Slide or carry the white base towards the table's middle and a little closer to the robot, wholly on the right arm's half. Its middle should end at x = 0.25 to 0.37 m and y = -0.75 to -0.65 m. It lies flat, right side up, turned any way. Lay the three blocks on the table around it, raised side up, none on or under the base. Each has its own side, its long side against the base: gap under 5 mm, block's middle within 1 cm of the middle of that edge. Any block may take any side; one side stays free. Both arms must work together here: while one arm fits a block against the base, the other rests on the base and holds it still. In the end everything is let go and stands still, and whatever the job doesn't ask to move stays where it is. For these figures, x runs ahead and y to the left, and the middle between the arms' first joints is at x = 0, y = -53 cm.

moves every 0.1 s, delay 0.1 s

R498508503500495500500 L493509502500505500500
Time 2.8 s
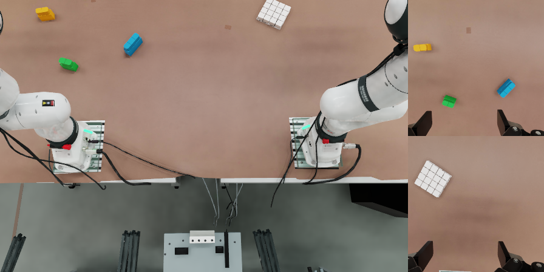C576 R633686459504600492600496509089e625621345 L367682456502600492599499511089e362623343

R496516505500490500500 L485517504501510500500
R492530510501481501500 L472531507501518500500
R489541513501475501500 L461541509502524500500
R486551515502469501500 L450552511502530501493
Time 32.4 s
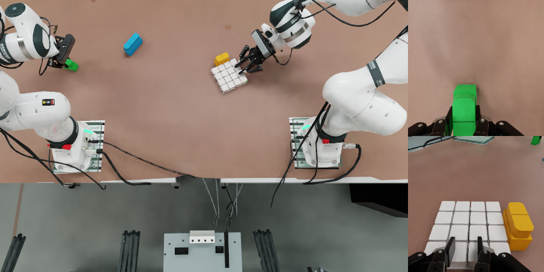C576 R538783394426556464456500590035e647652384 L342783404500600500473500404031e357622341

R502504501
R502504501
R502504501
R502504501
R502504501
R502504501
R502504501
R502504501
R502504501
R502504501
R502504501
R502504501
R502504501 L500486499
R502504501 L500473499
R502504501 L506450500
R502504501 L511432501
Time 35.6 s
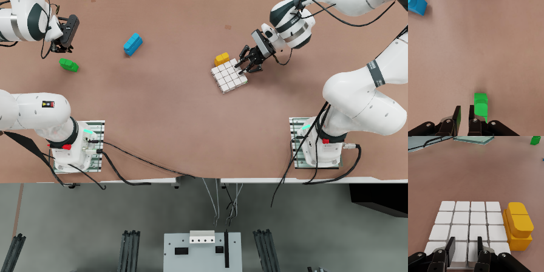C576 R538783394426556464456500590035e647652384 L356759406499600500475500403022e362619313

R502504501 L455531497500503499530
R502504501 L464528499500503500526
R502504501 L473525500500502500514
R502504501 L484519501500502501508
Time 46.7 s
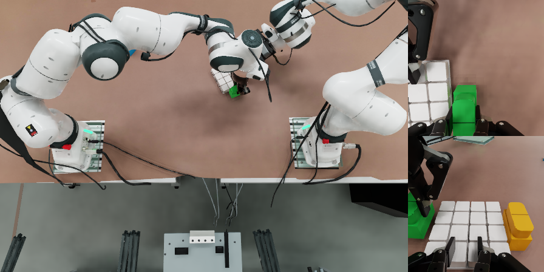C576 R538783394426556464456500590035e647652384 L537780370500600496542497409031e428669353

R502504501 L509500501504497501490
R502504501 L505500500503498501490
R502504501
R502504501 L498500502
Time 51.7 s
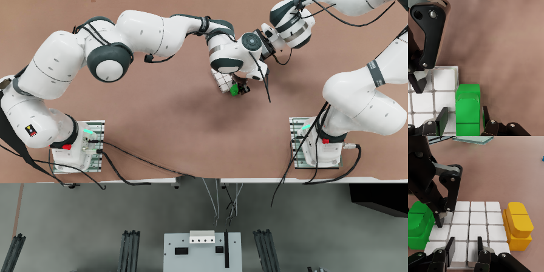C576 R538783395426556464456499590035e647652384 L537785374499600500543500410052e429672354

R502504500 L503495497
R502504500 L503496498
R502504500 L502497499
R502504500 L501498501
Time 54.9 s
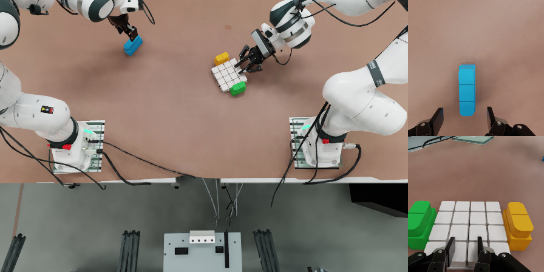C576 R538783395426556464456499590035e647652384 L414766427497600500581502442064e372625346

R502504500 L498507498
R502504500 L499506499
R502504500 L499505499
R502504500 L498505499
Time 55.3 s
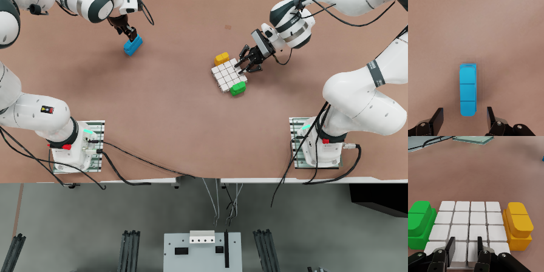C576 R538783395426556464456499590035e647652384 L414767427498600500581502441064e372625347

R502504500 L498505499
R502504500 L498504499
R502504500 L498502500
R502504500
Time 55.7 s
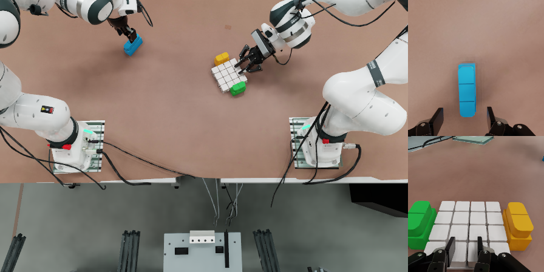C576 R538783395426556464456499590035e647652384 L413768426499600500580501440064e372625347

R502504500
R502504500
R502504500
R502504500
R502504500 L502509502
R502504500 L504519504
R502504500 L505527506
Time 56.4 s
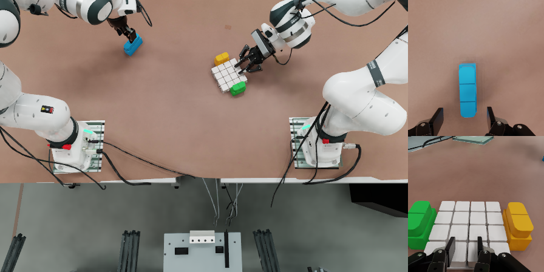C576 R538783395426556464456499590035e647652384 L413769427500600500580500440064e372626348

R502504500 L505531506
R502504500 L504530507
R502504500 L504523508
R502504500 L505517509
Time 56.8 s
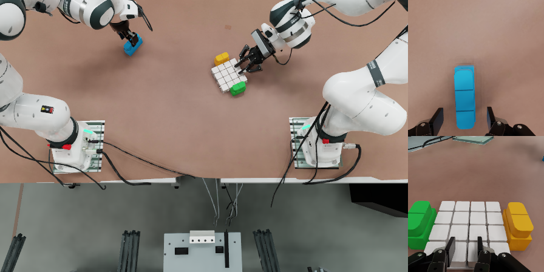C576 R538783395426556464456499590035e647652384 L414778427501600499580498439064e372629354

R502504500 L505513509501498502500
R502504500 L505511509501498502500
R502504500 L504510508502498502500
R502504500 L504511508502498503500
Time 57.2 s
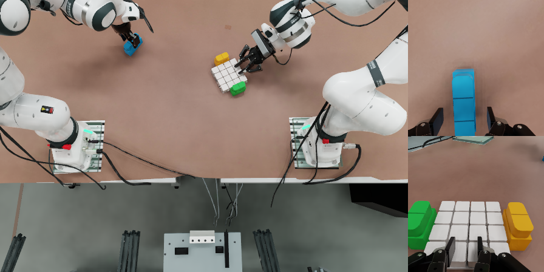C576 R538783395426556464456499590035e647652384 L415781428502600498580498440064e373631358

R502504500 L504511507501499503500
R502504500 L504509506501499503500
R502504500 L504506506
R502504500 L503504506501498502500
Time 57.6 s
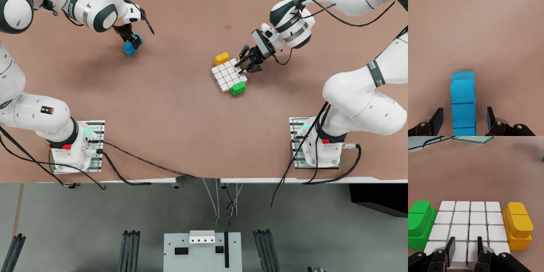C576 R538783395426556464456499590035e647652384 L415783428501600498580498439064e374632360

R502504500 L502502506501498502500
R502504500 L502501505501498502500
R502504500 L502501504
R502504500 L502501502
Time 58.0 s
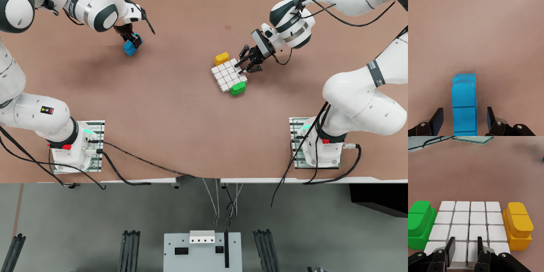C576 R538783395426556464456499590035e647652384 L415783429501600499580499440064e374632360

R502504500 L501501501500499501460
R502504500 L499501500500500501460
R502504500 L498500499500500501460
R502504500 L498500499500500501460
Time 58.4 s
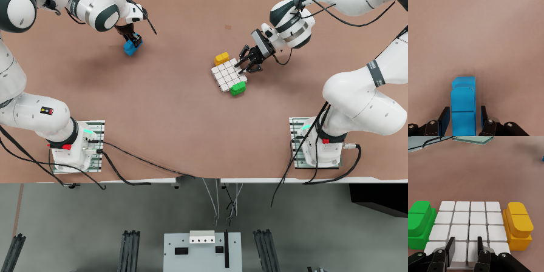C576 R538783395426556464456499590035e647652384 L416784430500600500580500441032e374633361

R502504500 L499499499500500500468
R502504500 L499499499500500500468
R502504500 L499499498499500500468
R502504500 L499499499
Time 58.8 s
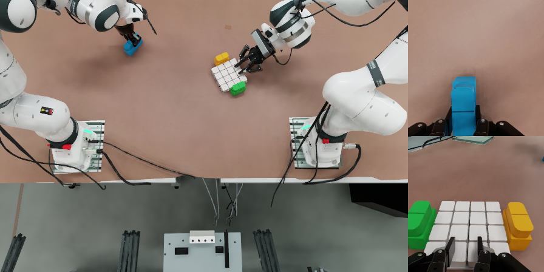C576 R538783395426556464456499590035e647652384 L416784430499600500580500441032e374633361

R502504500 L499499499
R502504500
R502504500
R502504500
R502504500
R502504500
R502504500
R502504500
R502504500
R502504500
R502504500
R502504500
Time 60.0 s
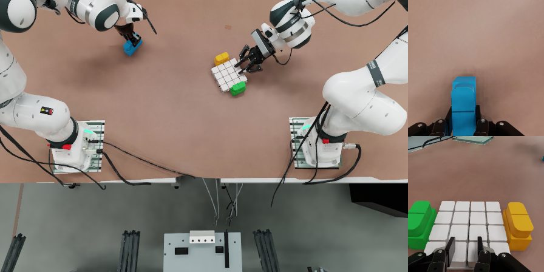C576 R538783395426556464456499590035e647652384 L416784430499600499581500441032e374633361

R502504500
R502504500
R502504500
R502504500
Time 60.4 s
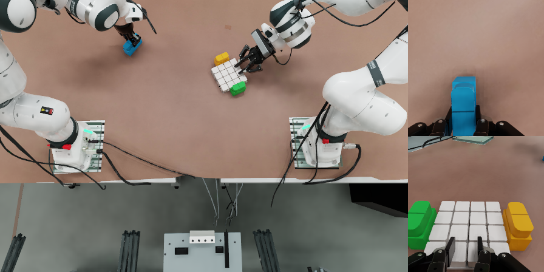C576 R538783395426556464456499590035e647652384 L415784430499600499581500441032e374633361

R502504500
R502504500 L501486499
R502504500 L500473499
R502504500 L505451497501498500490
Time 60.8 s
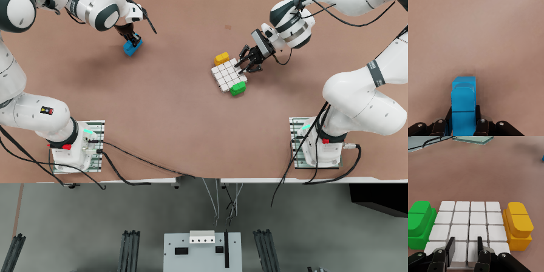C576 R538783395426556464456499590035e647652384 L416783429500600498581499441032e374632359

R502504500 L508432496502497501490
R502504500 L528433484502490501490
R502504500 L545441472502483501490
R502504500 L561464461502476501490
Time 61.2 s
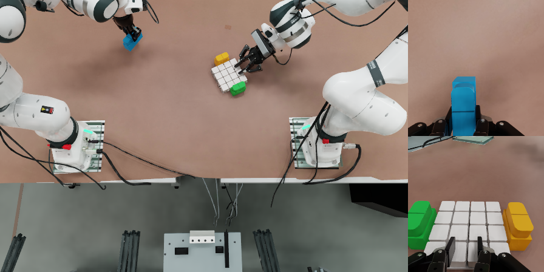C576 R538783395426556464456499590035e647652384 L422765427500600498584498446032e374627350

R502504500 L572484455502472501490
R502504500 L576498453501471501490
R502504500 L575504454501470501490
R502504500 L575505458501469501490
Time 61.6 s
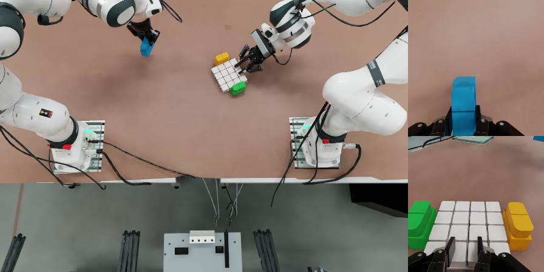C576 R538783395426556464456499590035e647652384 L445760411500600499595499470032e378625343

R502504500 L576505463501469501490
R502504500 L578506465501470501490
R502504500 L579507467501470501490
R502504500 L580508467501470501490
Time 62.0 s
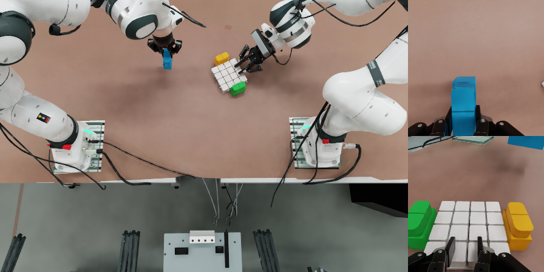C576 R538783395426556464456499590035e647652384 L467760397501600498600499499032e385627343

R502504500 L581509467501470502490
R502504500 L581511468501471502490
R502504500 L580513470502471502490
R502504500 L571524480502476501490
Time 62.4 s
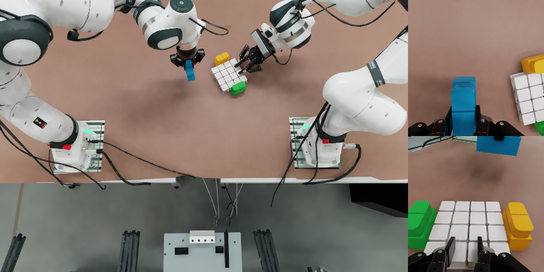C576 R538783395426556464456499590035e647652384 L490760383501600497596500527032e395632346

R502504500 L561535490502480502490
R502504500 L544545504503487502490
R502504500 L532552514503491502490
R502504500 L521547518503494501490
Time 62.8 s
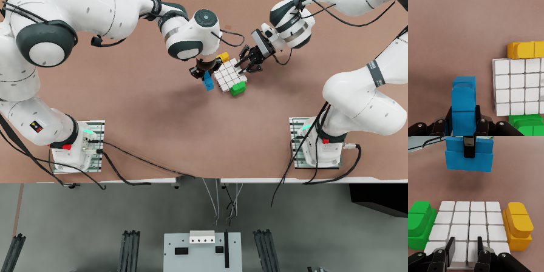C576 R538783395426556464456499590035e647652384 L503769378500600496592501540032e405640350

R502504500 L516539517504496500490
R502504500 L512530514504497500490
R502504500 L510523511505497500490
R502504500 L509515509505497499490
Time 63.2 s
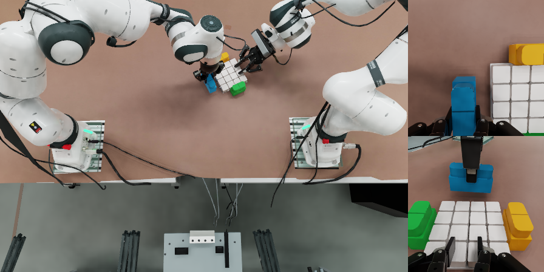C576 R538783395426556464456499590035e647652384 L505777380499600494591503541032e410646354

R502504500 L509511508506498499490
R502504500 L508508508505498499490
R502504500 L507508508505498500490
R502504500 L507508508505498500490
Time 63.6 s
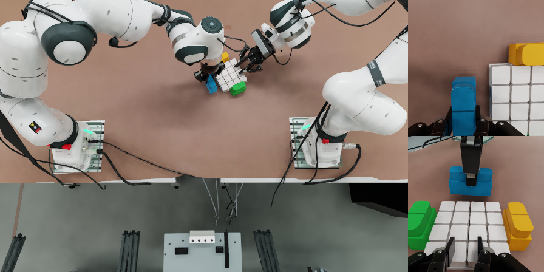C576 R538783395426556464456499590035e647652384 L506779380500600495591503541032e411647354

R502504500 L507508508505498500490
R502504500 L507508506504498499490
R502504500 L505506504503498499490
R502504500 L503504502
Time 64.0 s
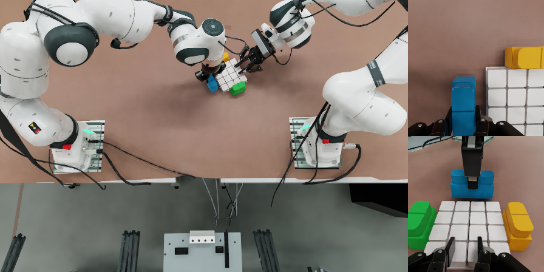C576 R538783395426556464456499590035e647652384 L507780381500600498591501542032e412647354

R502504500 L500501502
R502504500
R502504500 L499498501
R502504500 L499498500
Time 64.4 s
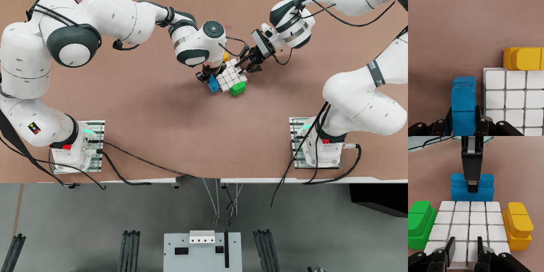C576 R538783395426556464456499590035e647652384 L508781382500600499590500543032e412648354

R502504500 L499498499
R502504500 L498498499
R502504500 L498498499
R502504500 L498498499
R502504500 L498498499
R502504500 L498498499
R502504500 L501504498500501500490
R502504500 L503509497
R502504500 L503510497500502500490
R502504500 L504513497
R502504500 L504515497
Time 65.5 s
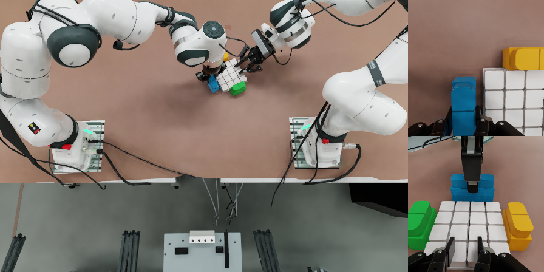C576 R538783395426556464456499590035e647652384 L508781382500600500590500543032e413649354

R502504500 L504513498
R502504500 L505511500
R502504500 L506508501
R502504500 L508506502
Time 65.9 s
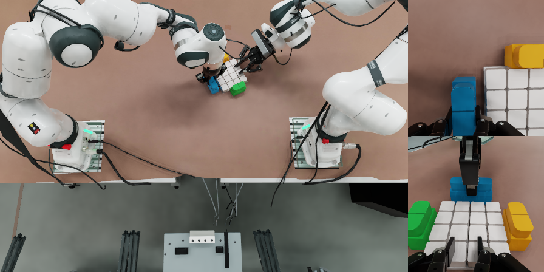C576 R538783395426556464456499590035e647652384 L508783381500600500591500542032e413650354

R502504500 L509505503
R502504500 L510505504
R502504500 L510506504
R502504500 L510506503
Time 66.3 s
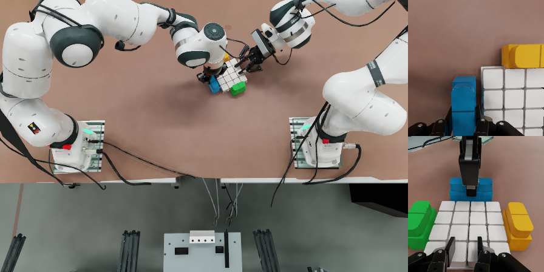C576 R538783395426556464456499590035e647652384 L509783382501600500591499542032e414650355

R502504500 L509507503
R502504500 L507507502
R502504500 L505507502
R502504500 L504506502
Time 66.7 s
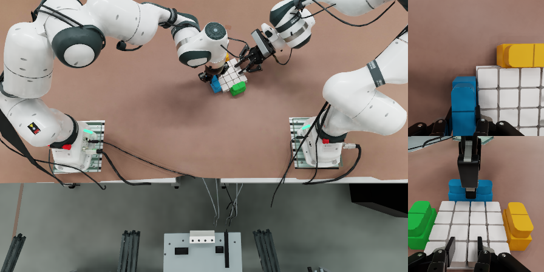C576 R538783395426556464456499590035e647652384 L511783382502600500591498542032e414651355

R502504500 L503506502
R502504500 L503505501
R502504500 L503504501
R502504500 L503503501
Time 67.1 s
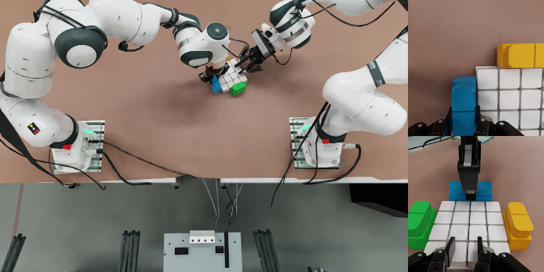C576 R538783395426556464456500590035e647652384 L511784383500600500591500542032e415652355

R502504500 L503503501
R502504500 L503503501
R502504500 L503503501
R502504500 L503503501
R502504500 L503503501
R502504500 L503503501
R502504500 L503503501
R502504500 L503503501
R502504500 L503503501
R502504500 L503503501499500499520
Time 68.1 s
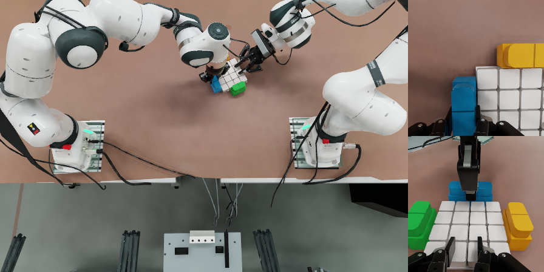C576 R538783395426556464456500590035e647652384 L511784383499600500591501542032e415652355

R502504500 L503503501499500499520
R502504500 L502503501499500499520
R502504500 L502503501499500499515
R502504500
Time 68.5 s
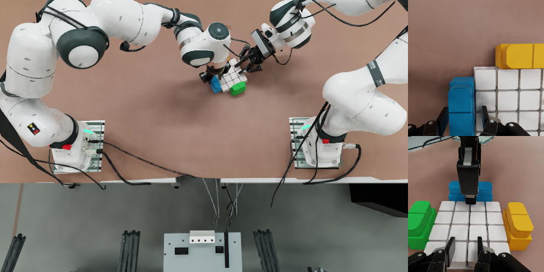C576 R538783395426556464456500590035e647652384 L512785383500600499590500543052e416653355

R502504500 L498498498
R502504499 L497497498
R502504499 L497497498
R502504499 L497497498
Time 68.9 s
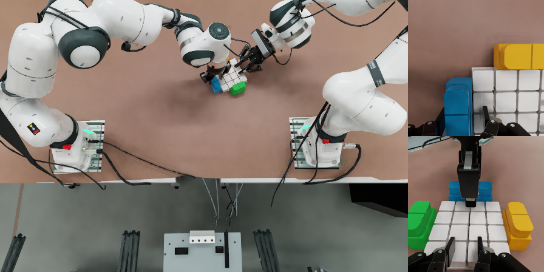C576 R538783395426556464456500590035e647652384 L512785383500600499591500542052e416654356

R502504499 L497497498
R502504499 L497497498
R502504499 L497497498
R503495500 L497482498
R503485500 L497466498
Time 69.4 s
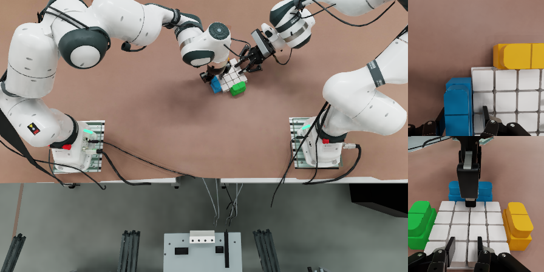C576 R538783395426556464456500590035e648652384 L512785383500600499591500542052e416653355

R509472503 L493448496
R515460504 L486436493
R525453504 L472435487
R534450501499498497500 L459439482
